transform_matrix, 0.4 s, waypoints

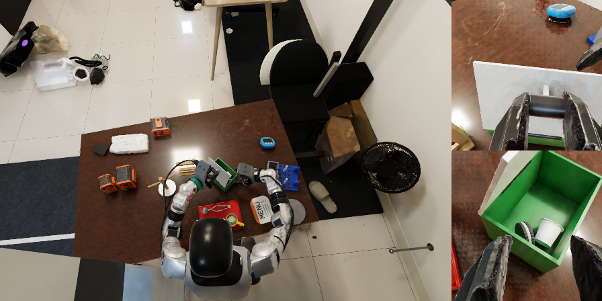R 367 -78 100, 24 82 -52, 97 -25 4, 46. L 372 18 152, 64 -65 -41, -71 -71 0, 28. Camera -32 -31 1135, 46 0 -89, -3 -100 -1
right matrix: 0.098 0.966 0.238 0.367 0.509 -0.254 0.822 -0.078 0.855 0.040 -0.517 0.100; gripper: 0.046
left matrix: 0.288 -0.708 0.645 0.372 -0.290 -0.706 -0.646 0.018 0.913 -0.001 -0.409 0.152; gripper: 0.028

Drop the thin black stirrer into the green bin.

right matrix: 0.100 0.993 0.054 0.305 0.523 -0.099 0.847 -0.092 0.846 -0.057 -0.530 0.099; gripper: 0.025
left matrix: 0.288 -0.708 0.645 0.372 -0.291 -0.706 -0.645 0.018 0.912 -0.002 -0.409 0.152; gripper: 0.022
